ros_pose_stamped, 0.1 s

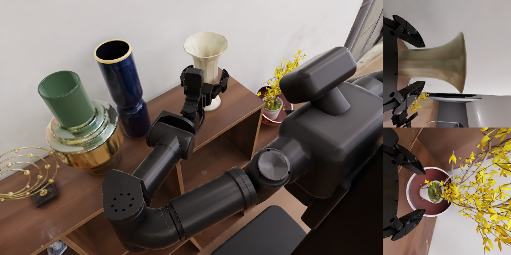R 334 -385 131, 80 26 -54, 31 -95 0, 105. L 424 42 534, 61 -79 -1, -79 -61 0, 102. Camera -165 514 1142, 53 -34 -78, -60 -80 -5
right_pose: {position: {x: 0.3336, y: -0.3854, z: 0.1307}, orientation: {x: -0.867, y: -0.139, z: -0.473, w: 0.073}}
right_gripper: {position: 0.1052}
left_pose: {position: {x: 0.4237, y: 0.0415, z: 0.5341}, orientation: {x: 0.639, y: -0.312, z: 0.631, w: 0.309}}
left_gripper: {position: 0.1018}

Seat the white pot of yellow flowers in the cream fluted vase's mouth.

right_pose: {position: {x: 0.3582, y: -0.3767, z: 0.1086}, orientation: {x: -0.873, y: -0.137, z: -0.462, w: 0.075}}
left_pose: {position: {x: 0.4247, y: 0.0424, z: 0.5384}, orientation: {x: 0.635, y: -0.311, z: 0.635, w: 0.309}}
left_gripper: {position: 0.1052}
